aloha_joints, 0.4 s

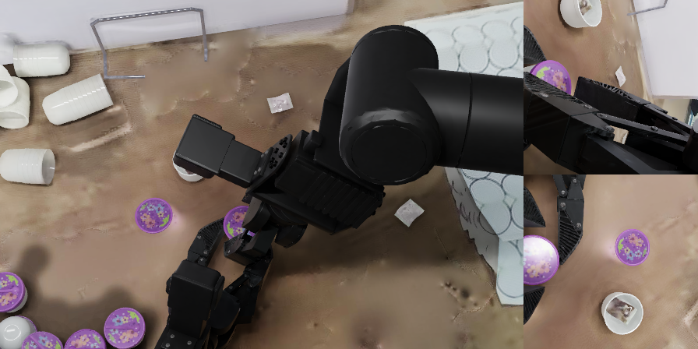R joints -67 -25 82 -95 -89 64 -26, 421 28 50, 19 29 -94, 85 -53 1, 57. L joints -31 46 -88 -102 49 -7 34, 414 35 17, 77 -47 -43, -53 -85 0, 47. Camera 157 61 828, 38 -8 -92, -19 -98 0
[-0.548, 0.809, -1.533, -1.789, 0.847, -0.128, 0.589, 0.44, -1.161, -0.438, 1.440, -1.651, -1.557, 1.113, -0.453, 0.52]

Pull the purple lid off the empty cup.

[-0.548, 0.809, -1.533, -1.789, 0.847, -0.128, 0.589, 0.44, -1.158, -0.437, 1.444, -1.648, -1.548, 1.108, -0.446, 0.54]
